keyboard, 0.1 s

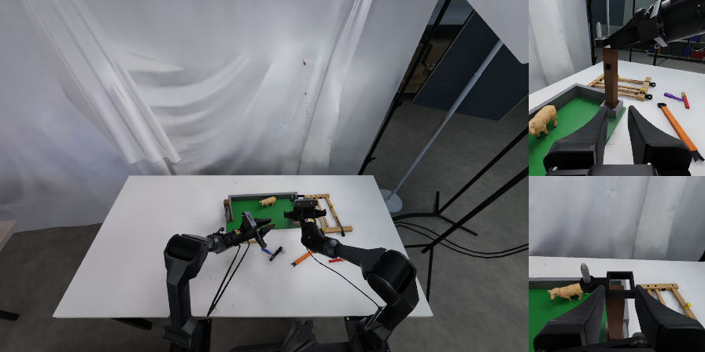R 151 767 533, -3 34 94, 100 -3 4, 33. L 18 829 468, 87 17 47, 47 0 -88, 23. Camera 967, 0 75 66, 100 1 0

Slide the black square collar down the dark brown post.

R> x33 L> x1
